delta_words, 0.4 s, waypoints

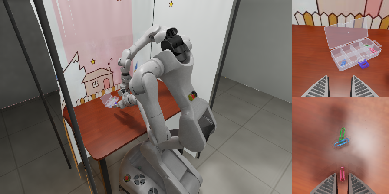R -162 895 1282, -1 100 1, -50 1 -86, 17. L -234 855 1135, -57 62 55, 70 0 72, 37. Base. Camera 923, 0 56 83, 100 0 0

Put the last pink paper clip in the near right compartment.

R right 3 down 1 near 1 open 2 L right 0 tipaway 0 open 1
